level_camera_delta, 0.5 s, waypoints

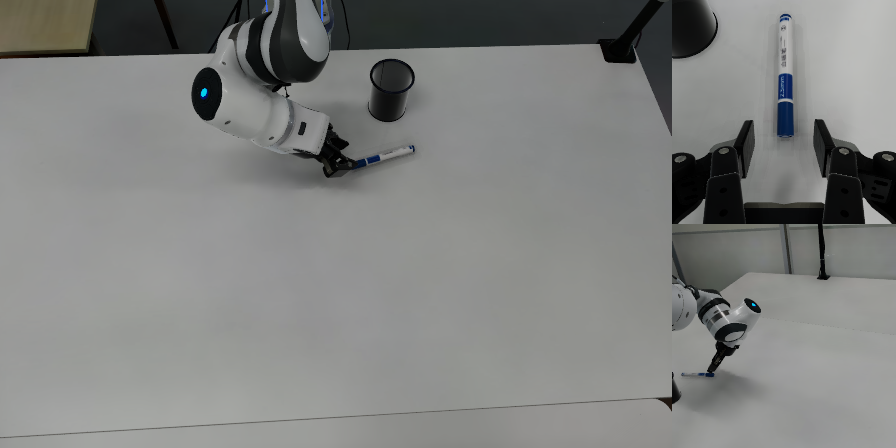R 41 803 524, 61 77 21, 34 0 -94, 47. Camera 858, 2 91 42, 100 -2 0

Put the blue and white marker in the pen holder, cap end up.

R531531511501500500493
